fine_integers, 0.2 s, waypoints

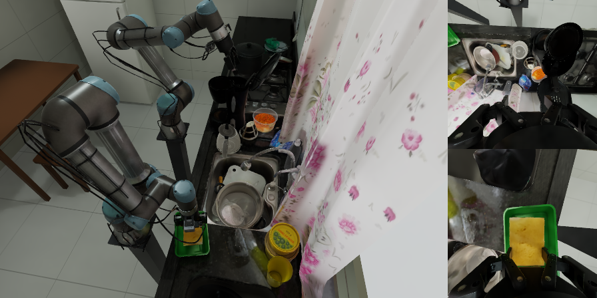R 255 -252 74, 0 0 -100, -97 -24 0, 71. L 369 375 504, 47 0 -88, -2 100 -1, 88. Camera 470 -701 1150, -10 65 -75, 99 15 0
25453,-25206,7364,24755,-19334,19,7105,36891,37477,50417,-324,26528,-17,8759

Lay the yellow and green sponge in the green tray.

24793,-24926,3119,24967,-19050,-176,3062,36891,37477,50417,-324,26527,-17,8760
